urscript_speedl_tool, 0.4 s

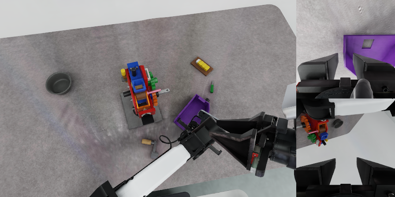R 132 353 86, -80 45 39, -59 -56 -58, 40. L 194 712 160, 34 87 37, -74 0 67, 27. Camera 748, 0 92 39, 100 0 0

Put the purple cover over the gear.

speedl(in_tool([0.023, 0.010, -0.013, -0.03, -0.06, -0.13]), a=5) # right
rq_move(146) # right
speedl(in_tool([0.001, 0.000, 0.009, 0.00, 0.00, 0.00]), a=5) # left
rq_move(181) # left
